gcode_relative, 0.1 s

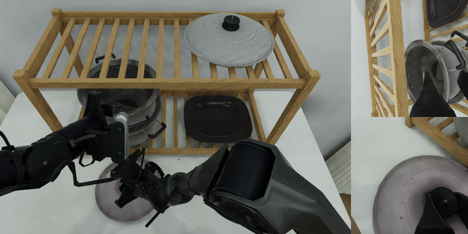R 282 127 72, 43 51 -74, 77 -64 0, 37. L 332 114 324, 78 -39 -49, -50 7 -86, 41. Camera 7 -1 742, 61 -3 -79, -3 -100 1

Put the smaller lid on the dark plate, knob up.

T1 G91 G1 X0.0 Y0.0 Z0.0 A0.0 B0.0 C0.0 S0.0
T2 G91 G1 X0.0 Y0.0 Z0.0 A0.0 B0.0 C0.0 S41.7
